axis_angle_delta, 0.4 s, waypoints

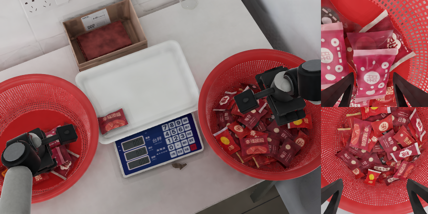R 337 -273 196, 1 -1 -100, 99 -11 1, 84. L 499 277 45, -1 -10 -99, -100 -1 1, 52. Camera 48 159 1181, 37 -17 -91, -42 -91 0

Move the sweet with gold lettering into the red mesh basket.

right position: 0.0 0.0 0.0; rotation: 0.32 -0.14 -0.94 0.1; gripper: 8.5
left position: 0.2 0.0 0.3; rotation: 0.05 -0.99 0.16 0.6; gripper: 5.3
